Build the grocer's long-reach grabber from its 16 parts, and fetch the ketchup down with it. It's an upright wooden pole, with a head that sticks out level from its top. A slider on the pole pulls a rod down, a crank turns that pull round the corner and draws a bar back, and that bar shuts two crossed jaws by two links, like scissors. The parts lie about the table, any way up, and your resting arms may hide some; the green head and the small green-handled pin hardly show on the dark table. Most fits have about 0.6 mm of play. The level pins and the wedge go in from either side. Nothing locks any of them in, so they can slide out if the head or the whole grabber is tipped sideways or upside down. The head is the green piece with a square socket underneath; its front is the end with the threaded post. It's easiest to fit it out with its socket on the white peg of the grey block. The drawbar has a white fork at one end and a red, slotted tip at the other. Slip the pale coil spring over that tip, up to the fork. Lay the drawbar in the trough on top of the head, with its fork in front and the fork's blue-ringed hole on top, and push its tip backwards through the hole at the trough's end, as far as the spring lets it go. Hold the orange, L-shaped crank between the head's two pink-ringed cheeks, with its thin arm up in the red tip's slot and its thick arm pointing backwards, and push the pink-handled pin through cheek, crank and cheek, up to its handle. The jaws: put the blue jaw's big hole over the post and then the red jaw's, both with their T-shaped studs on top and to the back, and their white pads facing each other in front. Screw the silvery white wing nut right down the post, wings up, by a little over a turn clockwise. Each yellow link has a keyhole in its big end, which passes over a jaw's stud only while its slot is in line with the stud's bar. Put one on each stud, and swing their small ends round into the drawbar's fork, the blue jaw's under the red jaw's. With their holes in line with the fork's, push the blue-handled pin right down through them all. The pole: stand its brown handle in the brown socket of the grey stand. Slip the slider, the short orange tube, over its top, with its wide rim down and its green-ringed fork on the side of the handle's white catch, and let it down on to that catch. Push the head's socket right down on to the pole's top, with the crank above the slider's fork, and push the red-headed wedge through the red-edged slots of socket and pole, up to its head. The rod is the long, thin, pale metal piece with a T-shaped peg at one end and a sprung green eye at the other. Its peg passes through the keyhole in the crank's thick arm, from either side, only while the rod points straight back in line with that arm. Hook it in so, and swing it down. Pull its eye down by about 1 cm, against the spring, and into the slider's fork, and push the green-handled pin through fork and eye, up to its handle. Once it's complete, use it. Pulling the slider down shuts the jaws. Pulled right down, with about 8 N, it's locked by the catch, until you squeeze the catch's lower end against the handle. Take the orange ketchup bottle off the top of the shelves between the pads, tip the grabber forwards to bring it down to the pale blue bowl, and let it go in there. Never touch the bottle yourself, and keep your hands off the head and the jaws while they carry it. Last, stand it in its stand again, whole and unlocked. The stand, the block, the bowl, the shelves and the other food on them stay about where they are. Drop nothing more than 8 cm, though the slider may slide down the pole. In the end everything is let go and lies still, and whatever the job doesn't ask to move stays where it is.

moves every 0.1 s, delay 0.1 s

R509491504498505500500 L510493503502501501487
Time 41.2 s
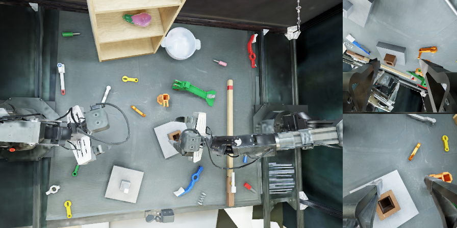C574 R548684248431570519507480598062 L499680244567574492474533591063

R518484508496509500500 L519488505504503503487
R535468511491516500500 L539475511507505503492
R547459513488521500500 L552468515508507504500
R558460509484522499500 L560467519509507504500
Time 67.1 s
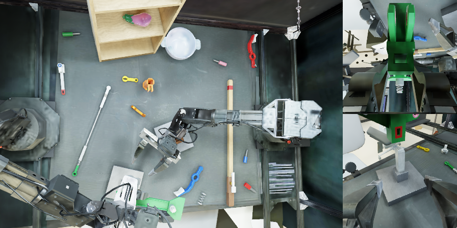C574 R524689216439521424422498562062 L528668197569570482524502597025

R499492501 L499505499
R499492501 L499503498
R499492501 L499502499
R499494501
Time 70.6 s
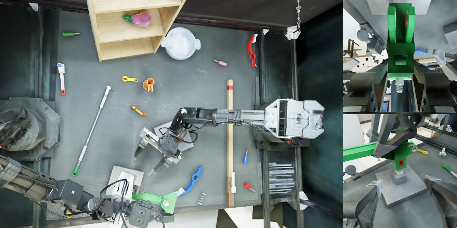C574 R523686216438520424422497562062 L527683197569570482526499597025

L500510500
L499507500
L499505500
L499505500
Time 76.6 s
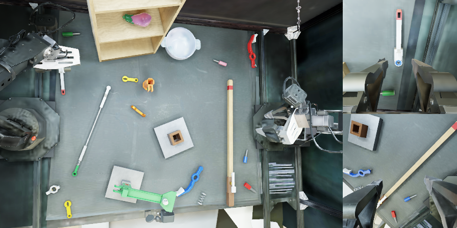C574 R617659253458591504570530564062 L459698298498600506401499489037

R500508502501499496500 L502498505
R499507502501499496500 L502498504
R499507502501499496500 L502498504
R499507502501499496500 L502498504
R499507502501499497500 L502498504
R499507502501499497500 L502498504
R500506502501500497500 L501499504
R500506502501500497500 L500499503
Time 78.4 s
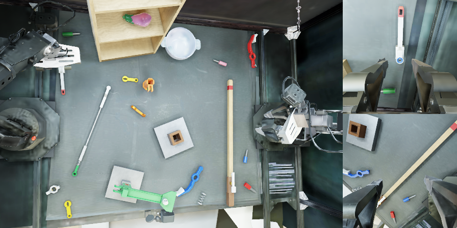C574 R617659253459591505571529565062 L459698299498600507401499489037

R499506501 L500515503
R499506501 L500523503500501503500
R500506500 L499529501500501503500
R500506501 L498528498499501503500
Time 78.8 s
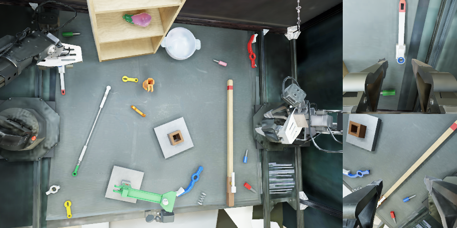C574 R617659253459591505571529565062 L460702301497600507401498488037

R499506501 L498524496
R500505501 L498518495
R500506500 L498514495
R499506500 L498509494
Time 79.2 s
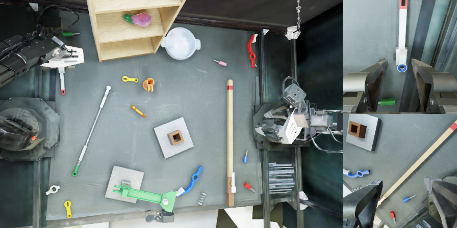C574 R617659253459591505571529565062 L460710303495600507401496489037

R499506501 L498506494
R500506501 L497504493
R500506500 L498504494
R499506501 L498503494
R499506501 L497503493
R500506501 L498503494
R500506501 L497503493
R500505501 L498503494
R499506501 L498503494
R499506500 L498503494
R500505500 L497503493
R500506501 L498503494
R500506501 L495505490498501501500
R500506501 L493507485497501502500
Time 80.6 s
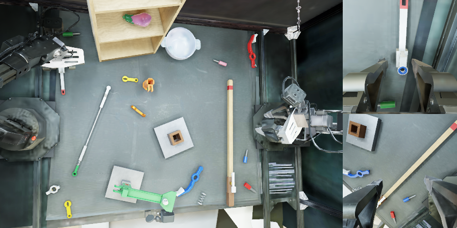C574 R617659253459591505571529565062 L460711303495600507401496489037

R499506500 L493507486497501502500
R500506501 L496504490
R500504500 L497503493
R500504500 L497503493
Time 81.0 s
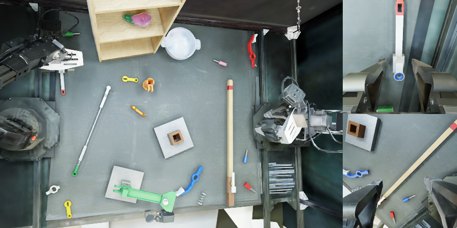C574 R617660254459591505571528565062 L459712301494600506401495489037

R500504500 L500500497500501500500
R500504500 L503498502501501500500
R500504501 L503498502
R499504500 L502499500
R500503500
R500502500 L501500498
R500502500 L501500498
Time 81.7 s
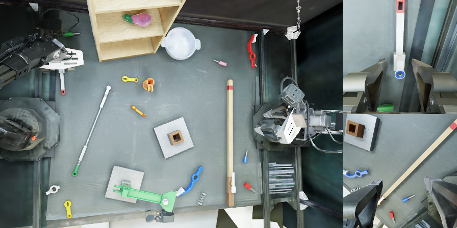C574 R617660254460592505571527565062 L459712301494600506401495489037

R500502500 L501500498
R500502500 L501500498
R500502500 L501500498
hold
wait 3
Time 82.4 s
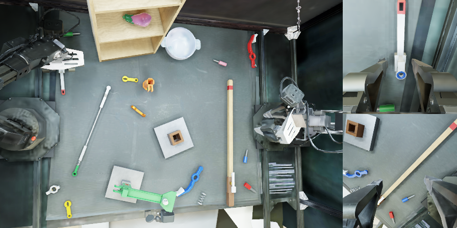C574 R617661254460592505571527565062 L459712301494600506401495490037

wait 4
L500500500500500499470
L500500499500500500470
L499500499500499500482
L499500499500500500490
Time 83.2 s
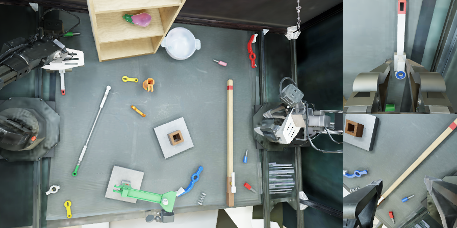C574 R617661254461592505571527565062 L459712301494600507401495489018

L499500499500500500490
L499500499500500500490
hold
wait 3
R491500495501492498478 L499497500
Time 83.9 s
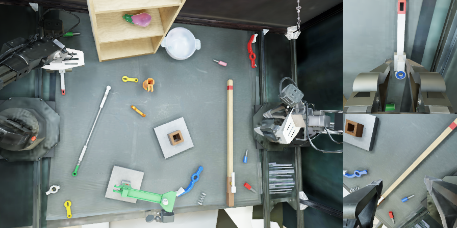C574 R617661254461592505571527565062 L459711301494600507401495489018

R483499489503485497478 L499493500
R470499478506472495488 L500483500
R460498470507464494500 L501475501
R455502462508459493500 L503472503
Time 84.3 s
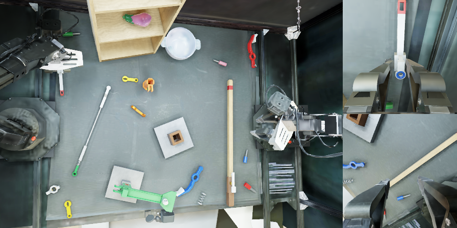C574 R611662249467594501556519581041 L458708300494600506401494489018

R454506458508459494500 L503473504
R470503471505473497500 L503482504
R485497487502489501500 L504490504
R493493499500498503500 L504495505
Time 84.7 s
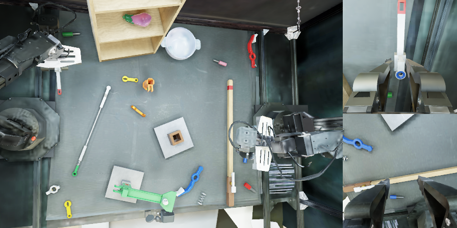C574 R600666237477597497519508598041 L458701300493600506401494488018

R495492500499500503500 L504496505
R496492500499500503500 L504496505
R496492501500500503500 L503497505
R497492501500500503500 L503497505
R497492500499500503500 L504497505
R497492500499500503500 L504497505
R497492500499500503500 L504497505
R497492501500500503500 L504497505
R497492501500500503500 L503497505
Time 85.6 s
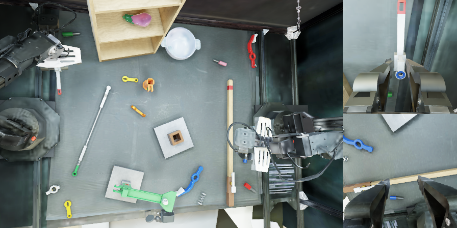C574 R599666237477597497518507598041 L458701300494600506401494489018

R497492500499500503500 L502498503
R497492500499500503500 L502499502
R497492500499500503500
R497492500499500503500
R497492500499500503500
R497492501500500503500
R497492501500500503500
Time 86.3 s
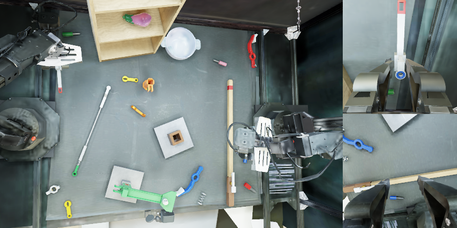C574 R599666237477597497518507598041 L459700301494600507401495489018

R497492500499500503500
R484501481502484500500
R472509462505469497500
R468518446506461496500
R470521441505460496500
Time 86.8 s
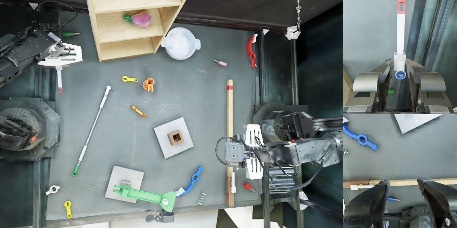C574 R594670229482598496495503600041 L459700301494600507401495489018

R475524441504462497500
R479525440504463497500
R485527440503464497500
R489529440503465497500
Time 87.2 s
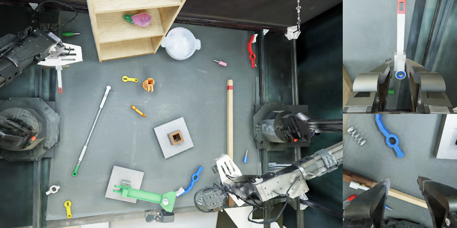C574 R587682209493600497449499586041 L459700301494600507401495489018

R494531443503467497500
R498531443502467498500
R500524454501474499500
R501516463500480500500
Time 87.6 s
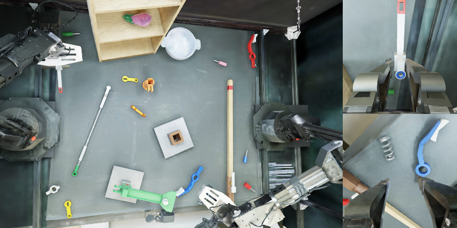C574 R586696190501600502418499557041 L459700301494600507401495489018

R498503478499489501500
R495494489498495502500
R494488495497499503500
R495487497497500503500
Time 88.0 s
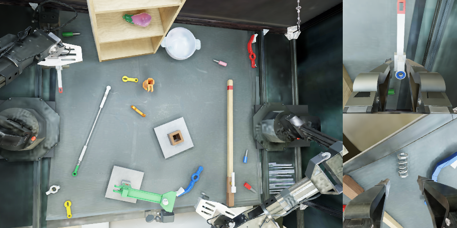C574 R587702183502600504411500546041 L459700301494600507401495489018

R495487497497500503500
R495487497497500503500
R495487497497500503500
R496487498497500502500
R496487498497500502500
R495487498497500503500
R495487498498500503500
R495487498497500503500
R496487498497500502500
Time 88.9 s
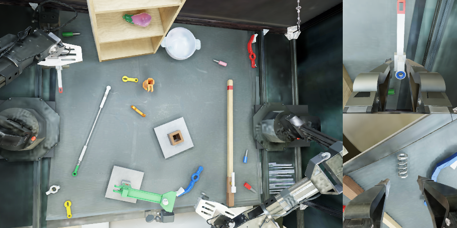C574 R587702183502600504411500545041 L459700301494600507401495489018

R492479494496500504500
R488471492494500506500
R488472492494500506500
R491476494495500505500
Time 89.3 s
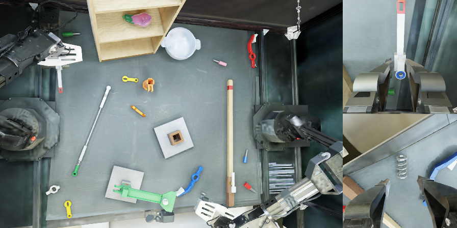C574 R586701182501600503411500545041 L459700301494600507401495489018

R493479496496501505500
R494479497496500504500
R498487500498500502500
R502495503499500500500
R502495503
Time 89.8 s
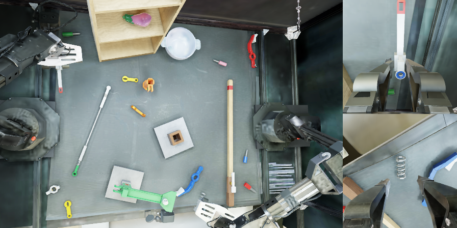C574 R586700182501600502411500545041 L459700301494600507401495489018

R501493502
R499491500
R498490500
R498490500
R498490500
R498490500
R498490500
R498491501
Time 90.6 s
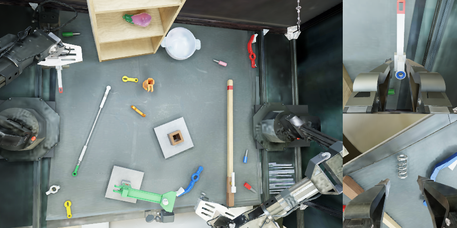C574 R587701182502600503411500545041 L459700301494600507401495489018

R497490500
R498493500
R498494501
R498494500
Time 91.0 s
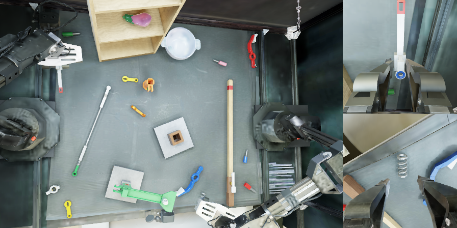C574 R587700182501600502411500545041 L459700301494600507401495489018

R498495500
R498495500
R498494500
R498494500
R498495501
R499497500
hold
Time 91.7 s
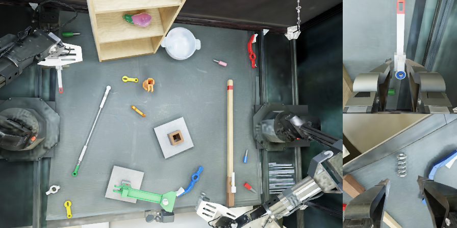C574 R586699182501600501411500545041 L459700301494600507401495489018

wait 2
R500507500
R500515500499500501500
R501524500
R501530500499500500500
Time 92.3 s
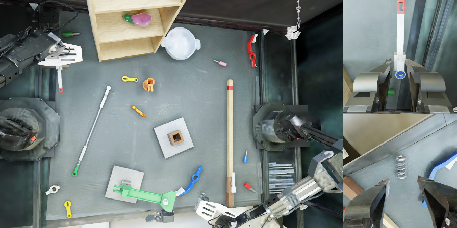C574 R586701182499600500411499545041 L459700301494600507401495489018

R502531501
R502527501
R502521501
R502518502
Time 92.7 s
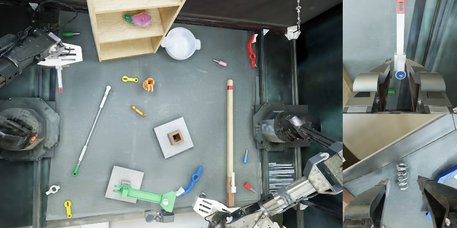C574 R586708182498600498411499545041 L459700301494600507401495489018

R502514502
R502510502
R502508502
R502508502
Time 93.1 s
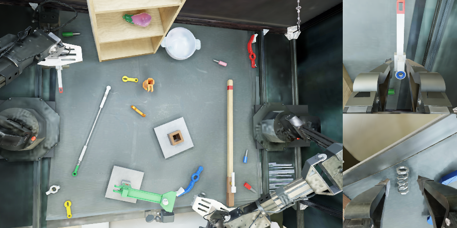C574 R586710182498600498411499545041 L459700301494600507401495489018

R502508502
R502508502
R502508502
R502508502
R501505502
R500503501
R500502501
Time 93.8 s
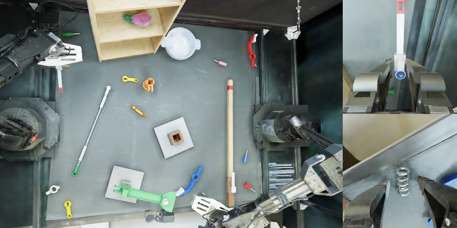C574 R586712182499600499411500545041 L459700301494600507401495489018

R501502500
R501502500
R501502501
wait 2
R500501500500500500467
R501501500500500500467
R500501500500500500480
R500501500500500500491
